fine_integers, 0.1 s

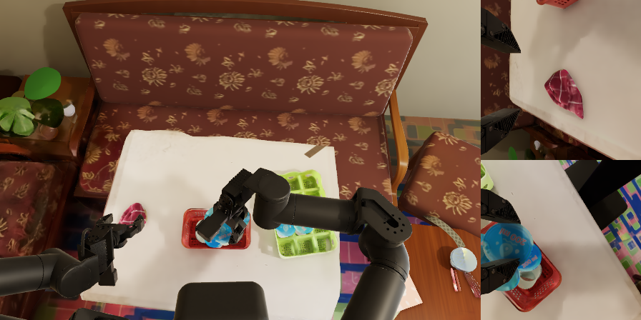R 330 29 184, -21 15 -97, 59 81 0, 53. L 370 339 142, 64 3 -77, -4 100 1, 85. Camera 58 -40 1220, 45 3 -90, 6 -100 0
32993,2937,18357,-8933,-27447,-1151,5314,37034,33945,14193,-450,24420,312,8464

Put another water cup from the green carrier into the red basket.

33058,6749,18546,-9188,-27455,-1219,4184,37039,33923,14194,-472,24418,302,8534
